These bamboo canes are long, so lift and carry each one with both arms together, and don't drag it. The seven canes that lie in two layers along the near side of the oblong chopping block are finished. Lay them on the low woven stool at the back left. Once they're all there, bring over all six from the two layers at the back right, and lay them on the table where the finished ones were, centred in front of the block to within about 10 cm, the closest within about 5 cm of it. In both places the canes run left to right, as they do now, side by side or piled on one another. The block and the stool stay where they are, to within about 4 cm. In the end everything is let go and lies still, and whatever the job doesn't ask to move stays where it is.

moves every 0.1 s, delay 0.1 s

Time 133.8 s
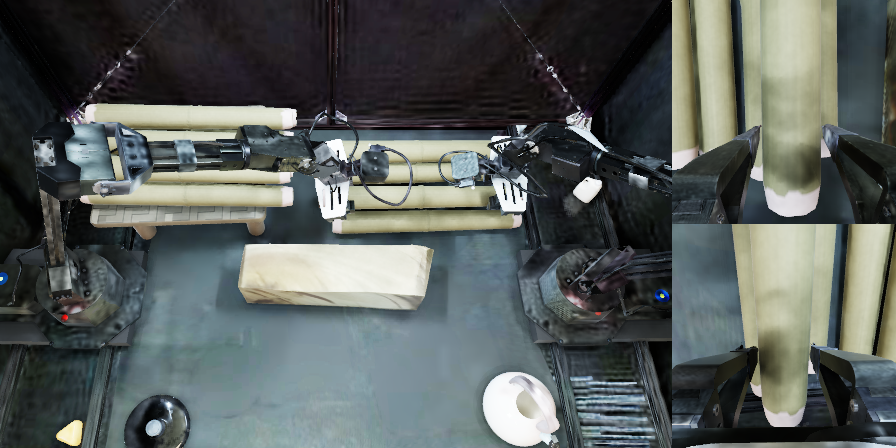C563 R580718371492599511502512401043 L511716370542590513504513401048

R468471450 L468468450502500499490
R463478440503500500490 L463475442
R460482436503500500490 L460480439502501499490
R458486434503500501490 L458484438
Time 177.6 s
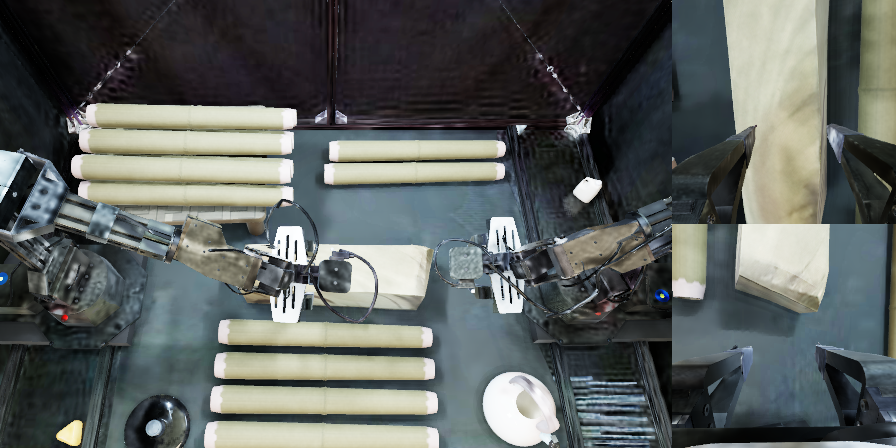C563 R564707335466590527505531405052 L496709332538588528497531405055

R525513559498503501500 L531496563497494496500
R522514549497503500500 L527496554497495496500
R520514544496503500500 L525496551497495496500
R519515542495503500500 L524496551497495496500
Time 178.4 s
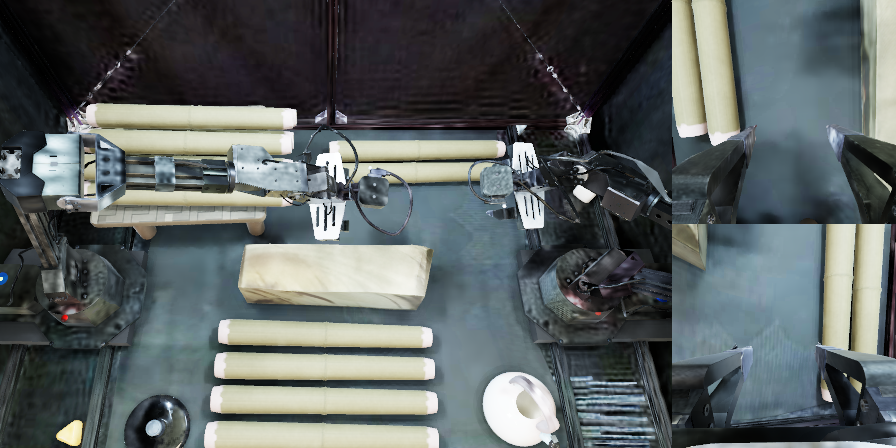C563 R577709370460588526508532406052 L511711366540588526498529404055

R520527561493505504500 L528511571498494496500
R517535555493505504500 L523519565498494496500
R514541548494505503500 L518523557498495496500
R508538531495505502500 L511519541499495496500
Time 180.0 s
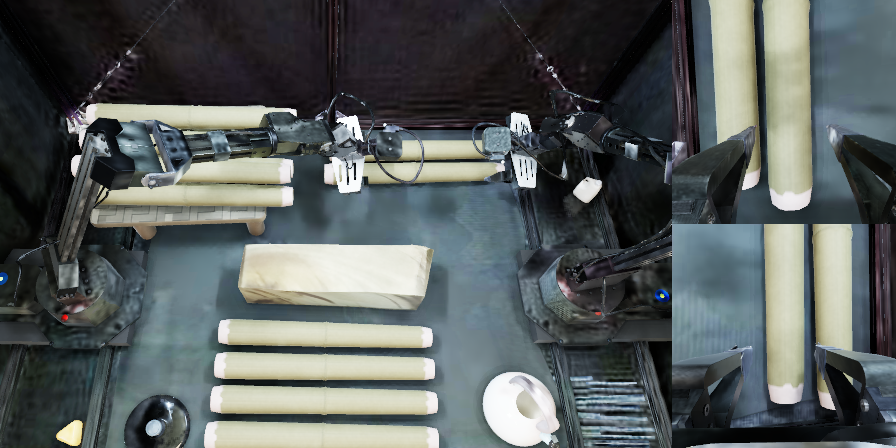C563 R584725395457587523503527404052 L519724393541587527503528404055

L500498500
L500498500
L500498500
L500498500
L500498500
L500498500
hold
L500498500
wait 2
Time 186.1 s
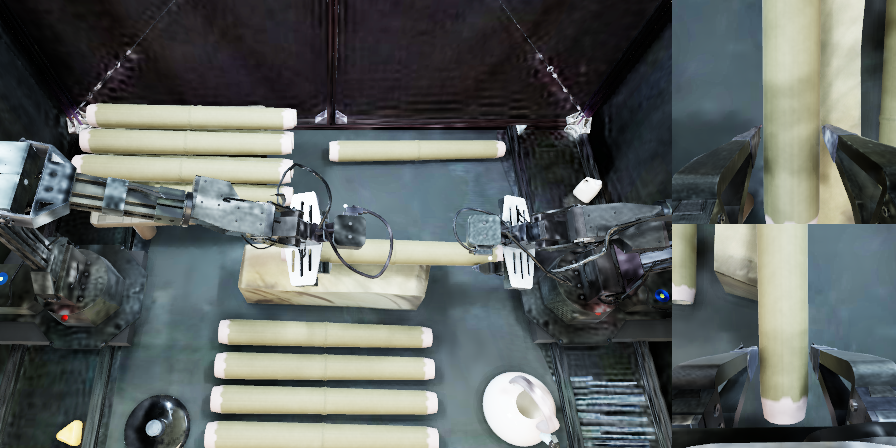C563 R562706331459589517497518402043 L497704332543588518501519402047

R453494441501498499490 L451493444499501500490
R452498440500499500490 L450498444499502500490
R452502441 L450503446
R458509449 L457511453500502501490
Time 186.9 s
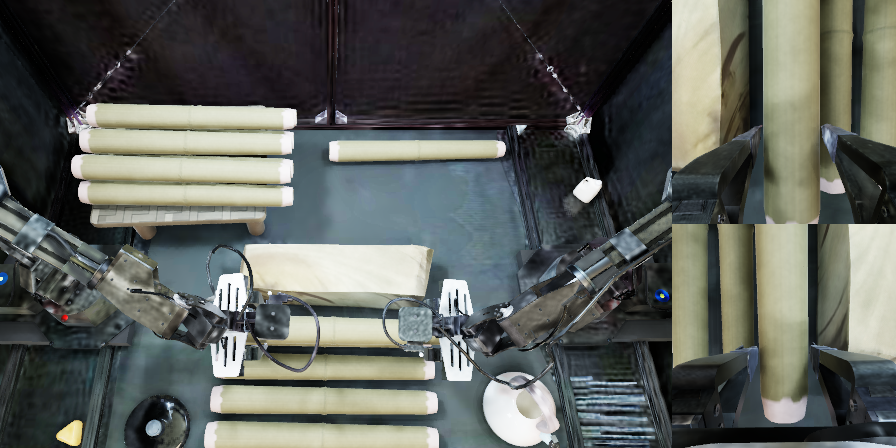C563 R538713300460590518497519402043 L473709301543589514501516401047

R494529489 L493538494
R498524494 L496532498
R498518495 L496526499
R499511495 L496519499
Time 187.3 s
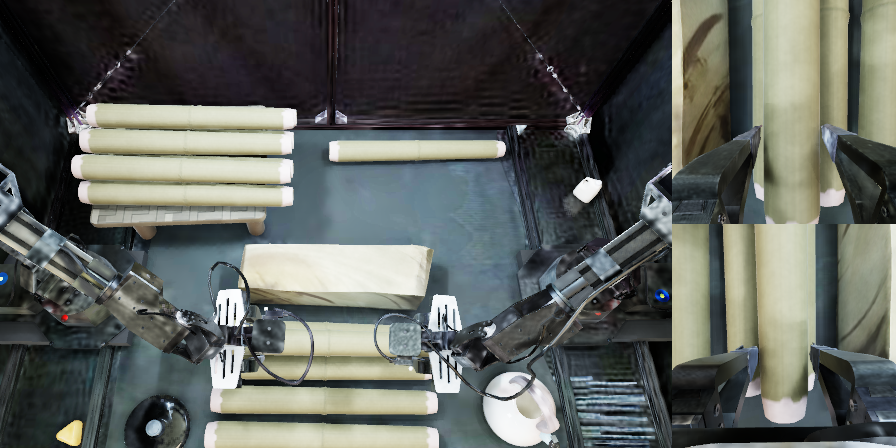C563 R537723298461590518497519402043 L472719299544589514501515401047

R499507496 L496515499
R499503496 L496510499
R499500496 L497508499
R499498496 L497506499
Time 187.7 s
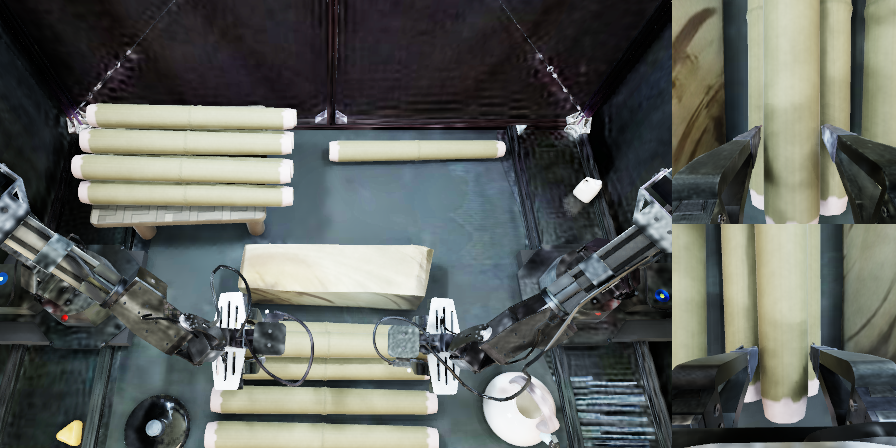C563 R537726298461590518497519402043 L472722299544589514501515401047

R499498496 L496506499
R499498496 L497506499
R499498496 L497506499
R499497496 L496505499
R499497497 L496504499
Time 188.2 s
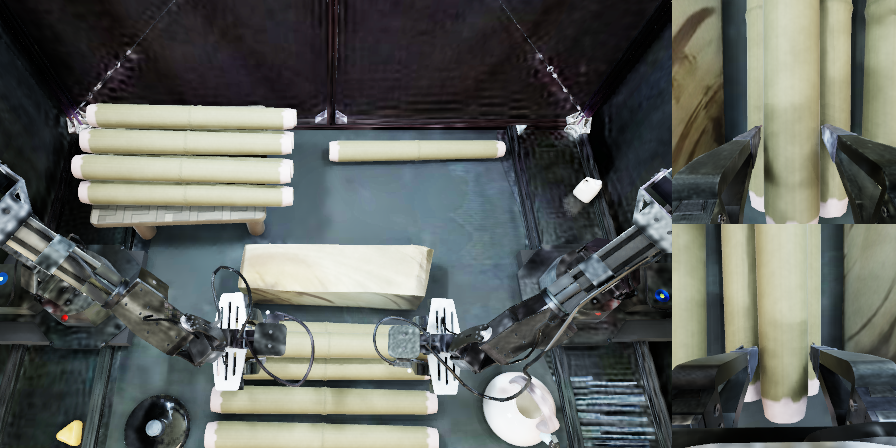C563 R537726298460590519497519402043 L472723299543589514500516401047

R499498497 L497502499
R499498497 L498502499
R499498498 L498502499
R500499498
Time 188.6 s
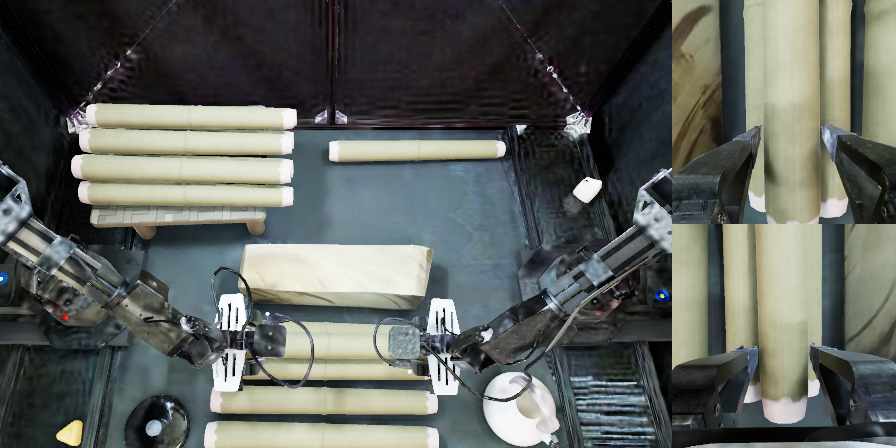C563 R536726298460590518498519402043 L471724299543589514500516401047

R500499498
R500498499
R500499499
R500499498
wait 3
R500502499 L499503502
R500505500 L500505503
R500504501499500500514 L500505502499500500514
R501504502500500499506 L500503502499500500509
R500498502 L501496501499498500506
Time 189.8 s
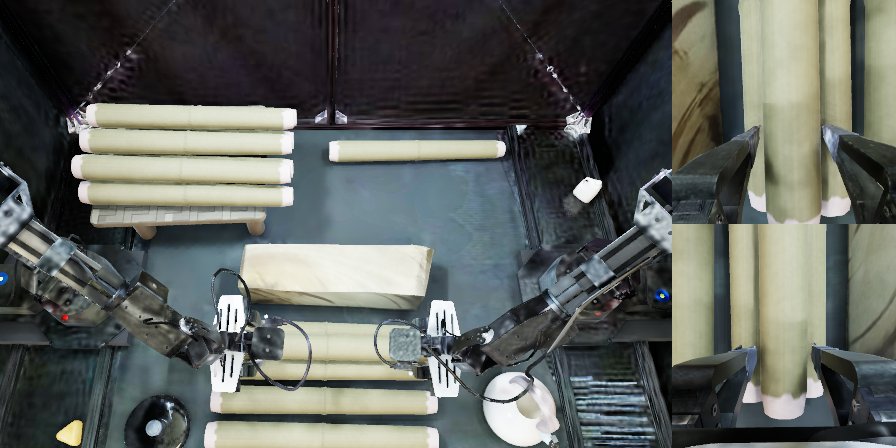C563 R536726296459590517498517402051 L469726299542590514497517402056

R499492503 L505486499498498498500
R499476503 L508470499498498498500
R498462503 L512454498497498496500
R505459517499501501510 L521450511497497496509
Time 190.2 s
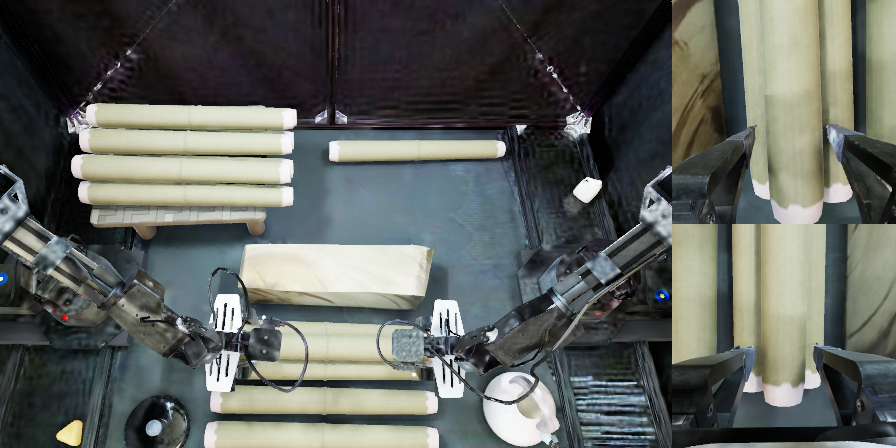C563 R538720296461590517499519402048 L468721299540591516495519402055

R511462532499502501510 L527452526496496496509
R519471554500502501506 L537460548496494495506
R527481572 L543466563496493495500
R532490581500503500500 L546474571496493494500
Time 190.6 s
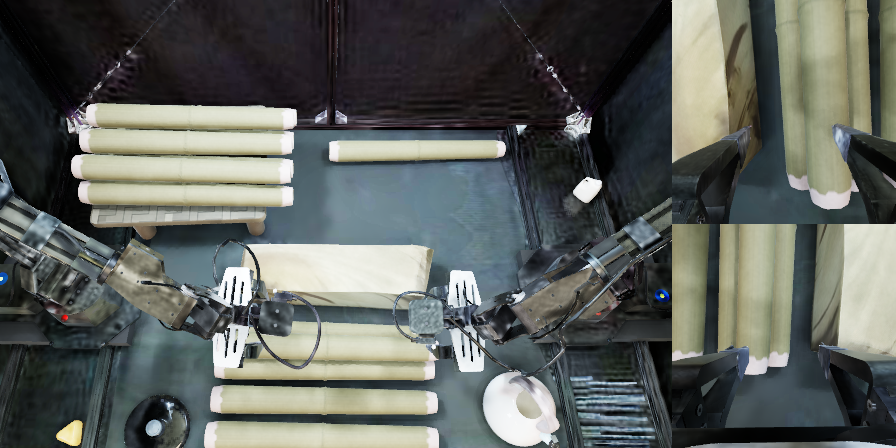C563 R544708309459590515503518402057 L476710311539591515493519402064

R535496583500503500500 L547479574497493494500
R534501580500504500500 L546485573498493495500
R532504574499505500500 L544488570498493495500
R530507568498505500500 L541490565498494495500
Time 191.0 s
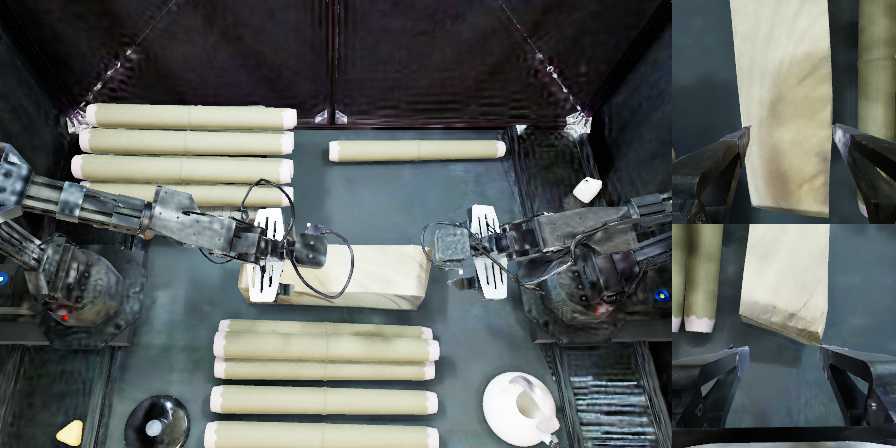C563 R555706336459590515506519402057 L488708335539591515496518402064

R528507564498505500500 L538492563498494495500
R528509563498505500500 L538492564499495494500
R528510562497505500500 L537493566499494495500
R532513568497506500500 L540494572499494494500
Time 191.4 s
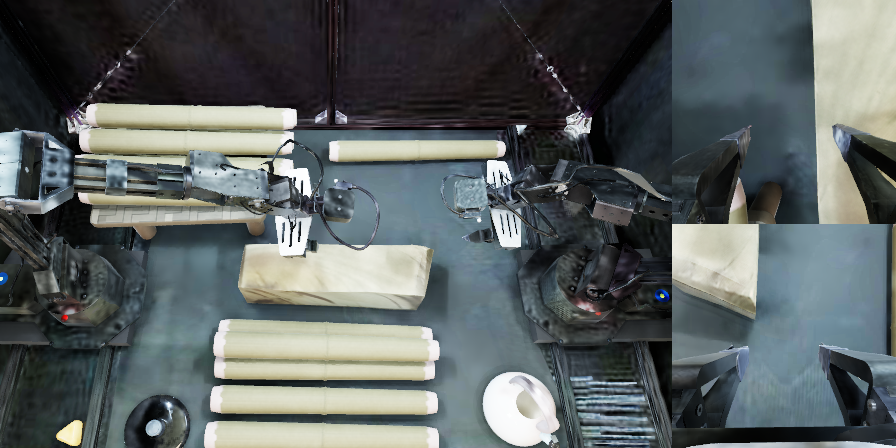C563 R564707357458589514508519402057 L498710355539591515497518402064

R534513573497506500500 L541495577499494495500
R535513579497506501500 L541497583500494495500
R536513580497505501500 L541498586500494495500
R536518579497505501500 L540501585500494494500
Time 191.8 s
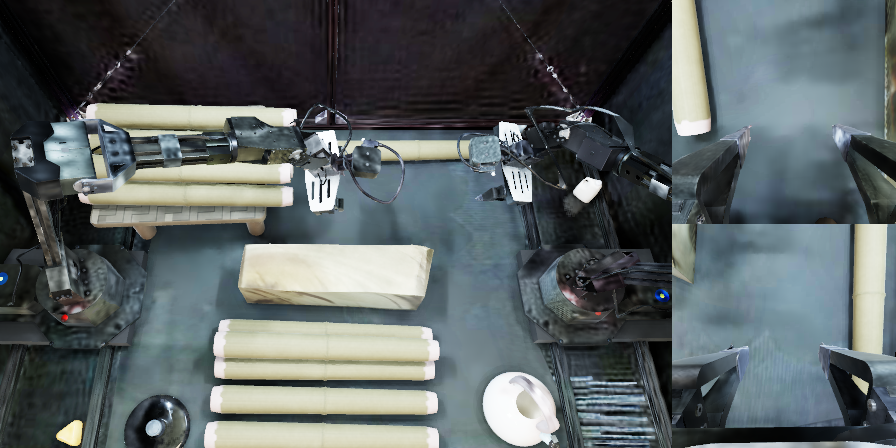C563 R575711381458590513508518402057 L510714378538591515498517401064

R536521579498505501500 L538503584501495494500
R532527567498505501500 L532508575501495494500
R528531558499505501500 L526510566501495494500
R520529539499504501500 L517506548501496495500
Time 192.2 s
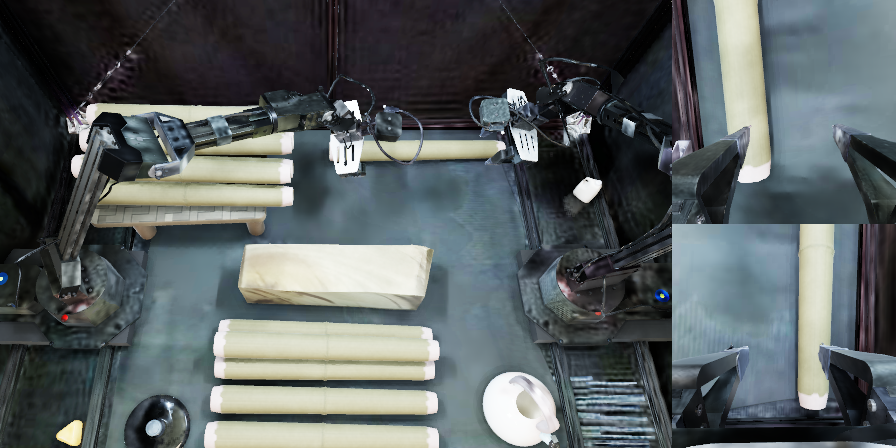C563 R582718402458590512507516402057 L519722398538591515499516401064

R514525526499504501500 L511502535502496495500
R510516514500504501500 L507492524502496494500
R509508509500504501500 L506484519503496494500
R509504506500504501500 L505479518502496494500
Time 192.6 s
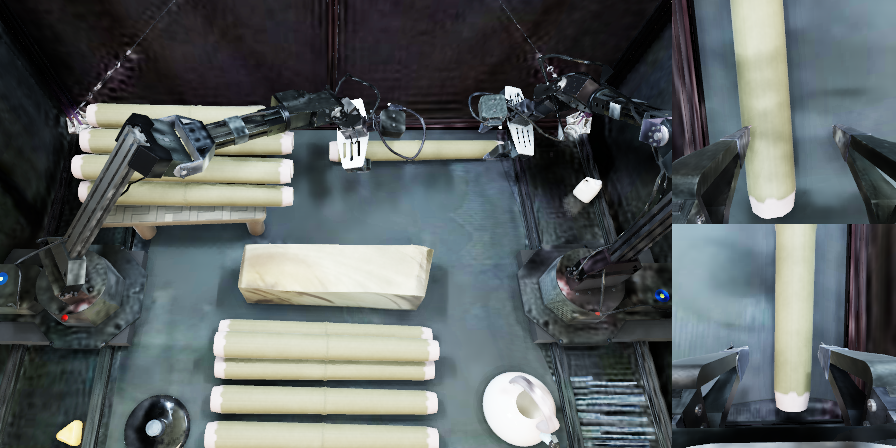C563 R584725409457589513506517402057 L521730405538591514500516401064

R509504505499504500500 L504478518502496494500
R509504504499504500500 L504478517502496494500
R509503504499503500500 L503479517502496494500
R507502504 L502481516502497495500
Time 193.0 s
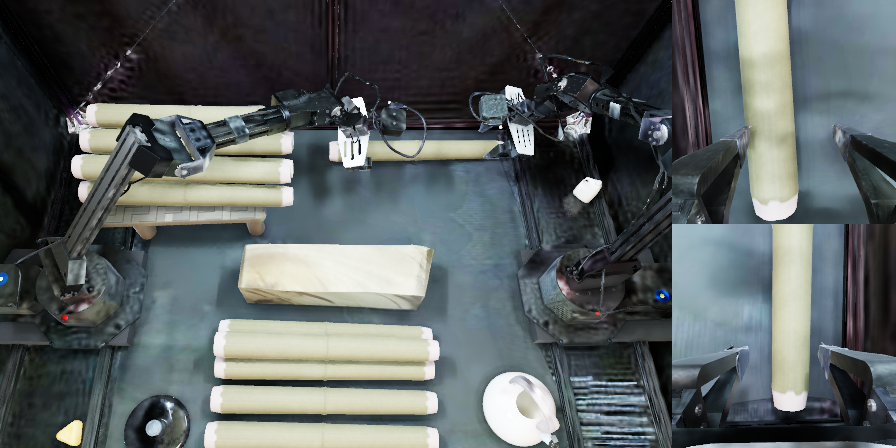C563 R586726410457589513505517402057 L522728406539591515501516401064

R504501503 L502483511502498496500
R501500502 L502487505501498497500
L502489501
L502491500
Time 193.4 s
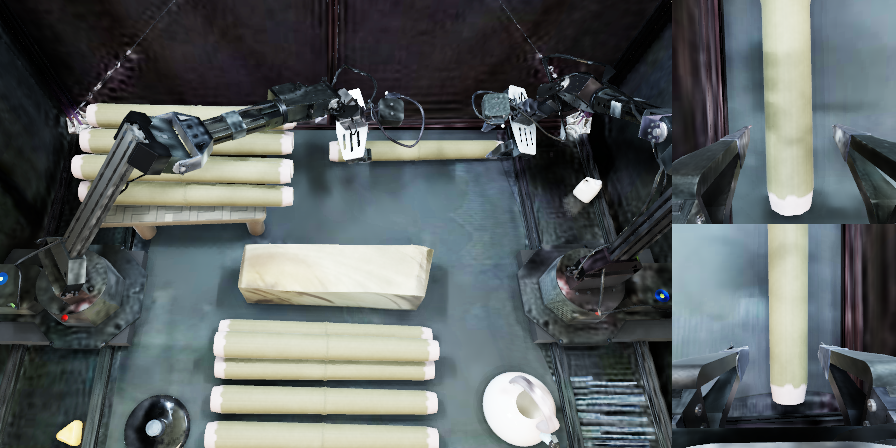C563 R586726410457590513504516401057 L522726409541589517504517402064

L501496499
hold
hold
hold
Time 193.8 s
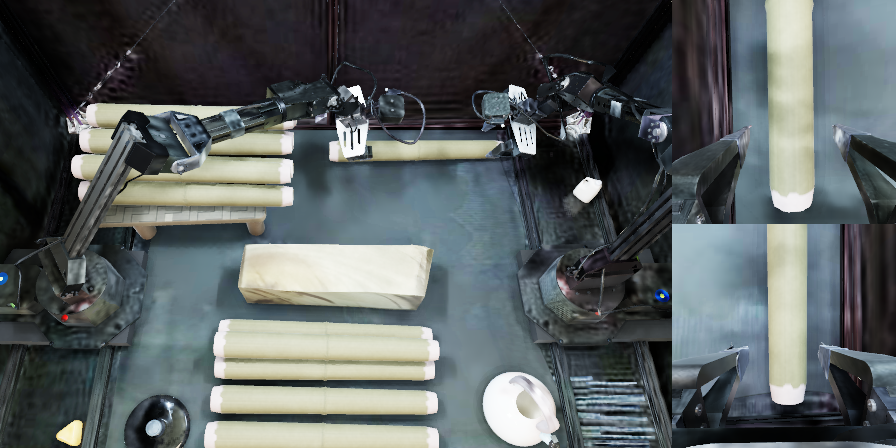C563 R586726411457589513504516401057 L522724409542589518504517402064

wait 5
R500505501 L500506500
R500511501 L499512502
R500519503 L499520502
R500524503 L498530503
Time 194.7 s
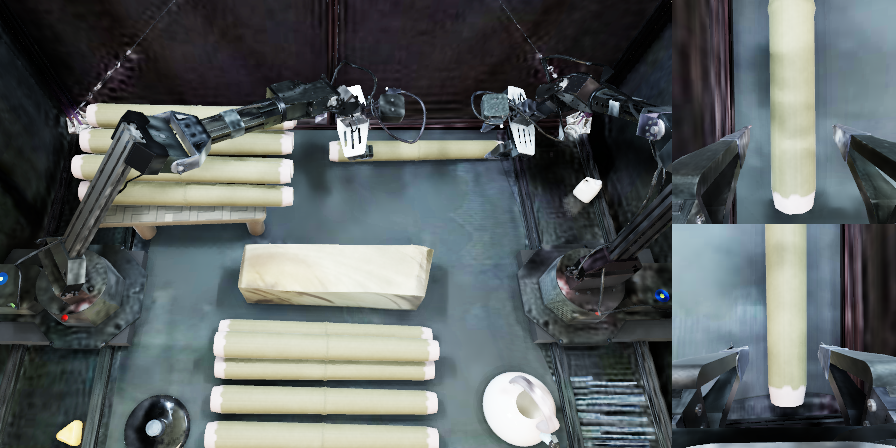C563 R586729412457589514503517401057 L523724410544588519505518402064

R500522501 L497534502
R500519499 L495535502499501503500
R500515498 L495531502499500503500
R500513497 L494528502498500504500
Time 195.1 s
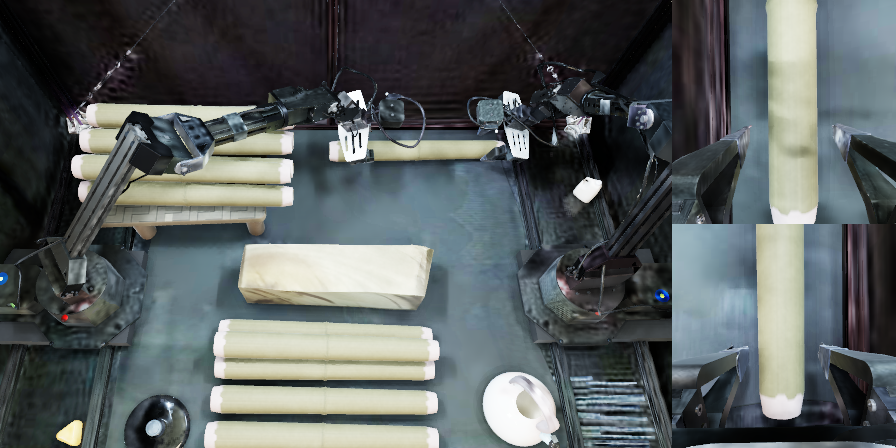C563 R586735414457589514503517402057 L524729410545587519505519402064

R500508496 L493524502498500504500
R500505495 L494520502499500503500
R500503494 L495515503
R500503494 L496515502
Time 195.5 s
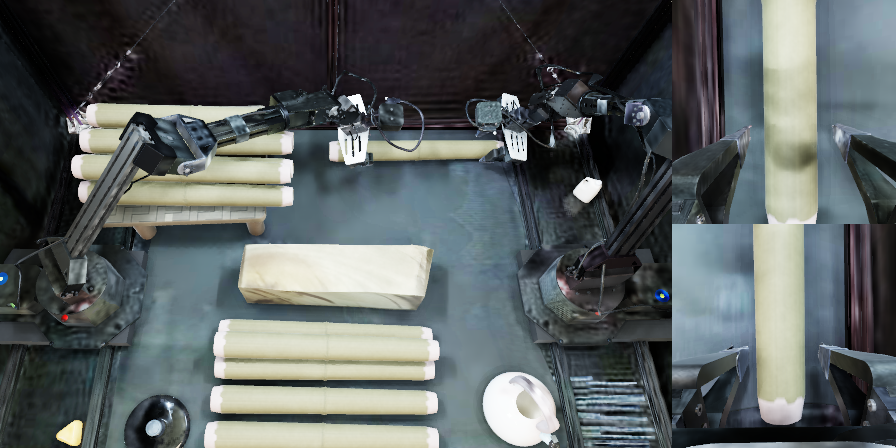C563 R586736414457589514503517402057 L523731410544588519505519402064

R501503495 L495515502
R500502496 L494516502499500503500
R500502497 L495513501
R500501498 L497508501
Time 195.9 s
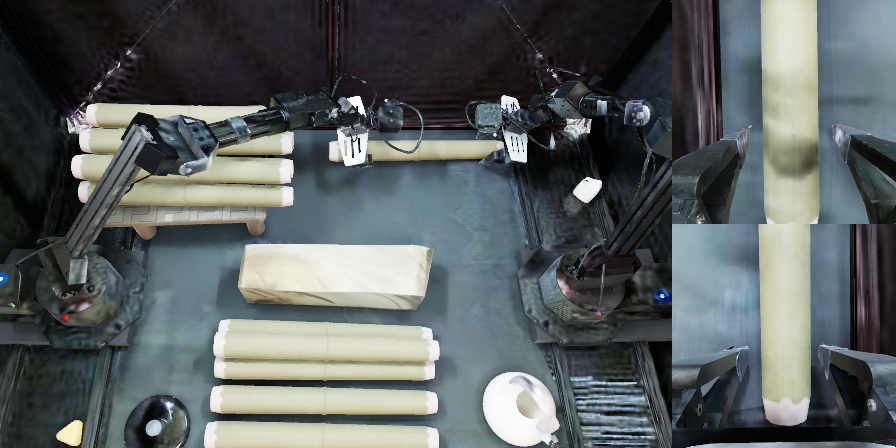C563 R586736413457589514503516401057 L523733411543589518504518402064

L498504500
L499503499
hold
hold
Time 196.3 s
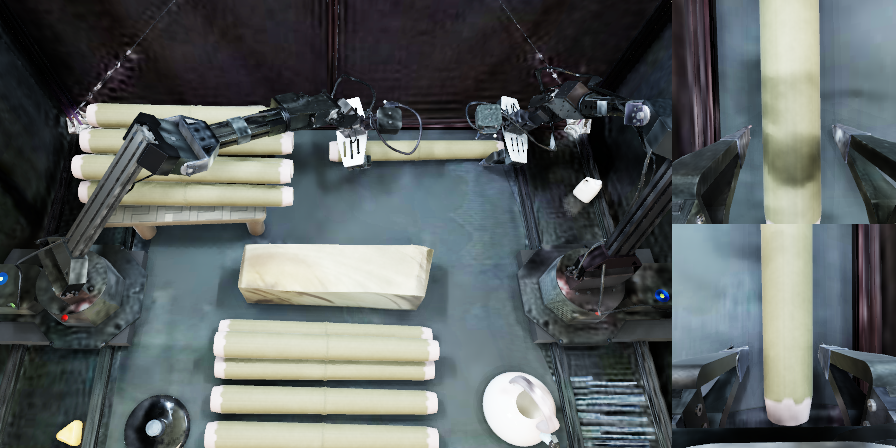C563 R586737412457589513503516401057 L522735411542589518504518402064

hold
hold
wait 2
R500501500500500500472 L500500500500500500465
R500500500500500500472 L500500500500500500465
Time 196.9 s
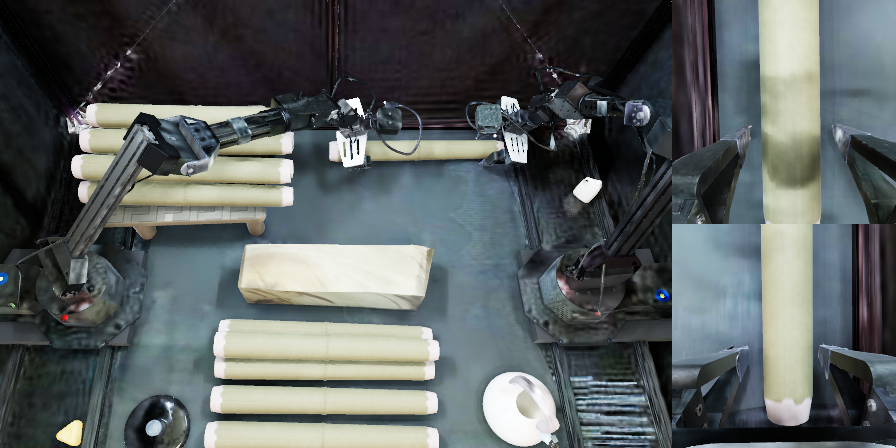C563 R586737413457589513503516401047 L522735411542589518504518402052

R499500499500500500483 L500499500500500500478
R500500500500500500488 L500499500500500500482
R500500499499500500488 L500499500500500500482
R499500499499500500488 L500501500500500500482
R499496499 L500495500
R500491500 L500490500
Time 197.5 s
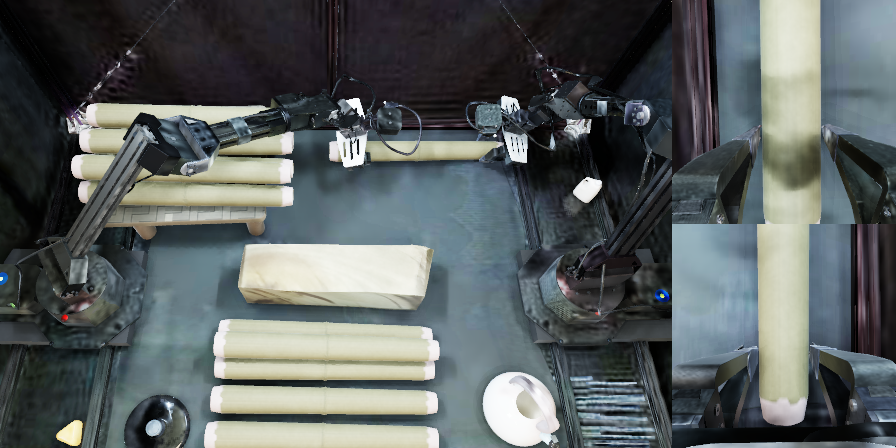C563 R587737413457589514503516401042 L522735411542589518504518402048

R500478498 L500478499
R498464499 L500463499
R497455492503499500490 L498451491
R495452484504499500490 L496444482
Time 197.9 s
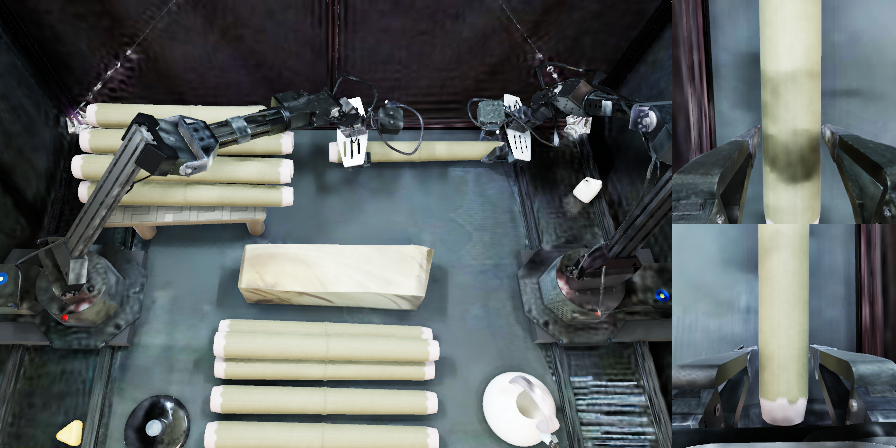C563 R586731410458590510503513401042 L522731409540590516503516401048

R492456465503499500490 L492449464
R490462451 L490455449500500498490
R487469438 L487462437
R485474430501500500490 L485467430499500498490
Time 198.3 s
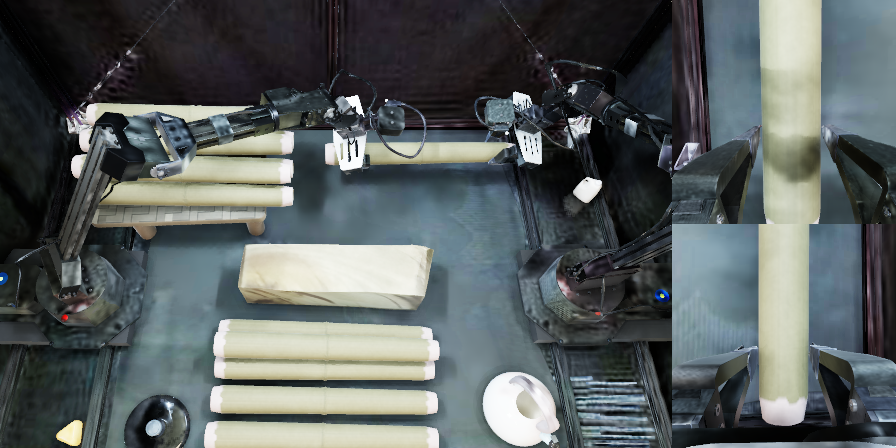C563 R583716393457590511502513401042 L519717392541590517503517401048

R484480426 L483472425
R483483424500500500490 L483475424498500498490
R482486426 L481479426
R482489428 L481481429498501498490
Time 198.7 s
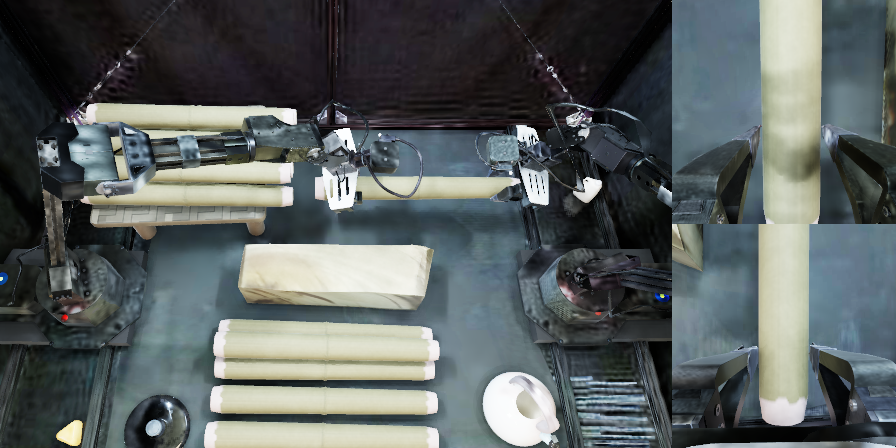C563 R578709366458590511501512401042 L513710366541590514502515401048

R483492437500499500490 L482483438
R484493445 L483485444
R485495454500499499490 L484487452499500498490
R485496458 L484488456
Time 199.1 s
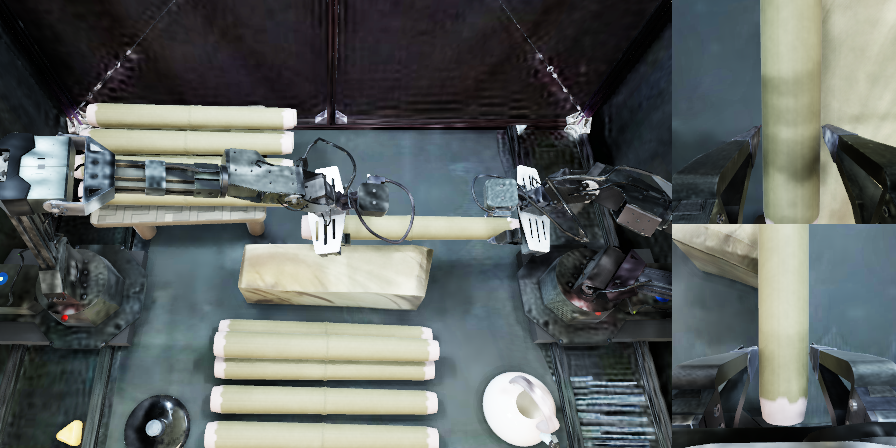C563 R573706344458590509500510401042 L508707345541590512501513401048

R484497460 L483490459499500498490
R483496460 L483490459
R479495455501498499490 L479491455499501499490
R477496450 L476492450
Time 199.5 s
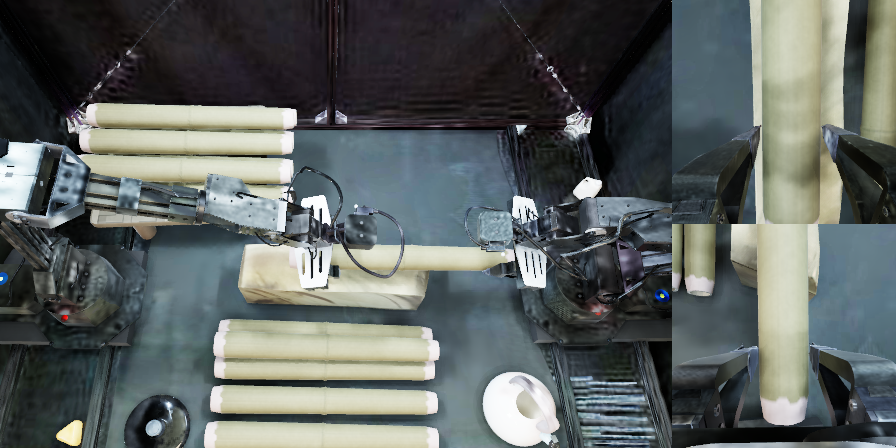C563 R568705329458590509498509400042 L503705330542590511501511401048

R470496440501498499490 L470492442498501500490
R466496432 L465494434
R461498429501498499490 L461495430498501499490
R459499428500498500490 L458497430
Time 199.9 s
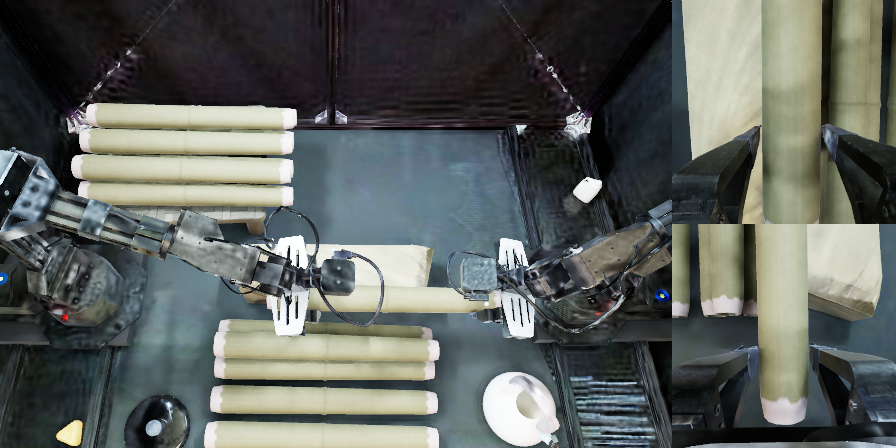C563 R558704307460591509497509400042 L493704308543590508501509400048

R457502428 L456500431499502500490
R456504426 L456503431498502500490
R459509431499499501490 L459508436498503500490
R463513437 L462513441
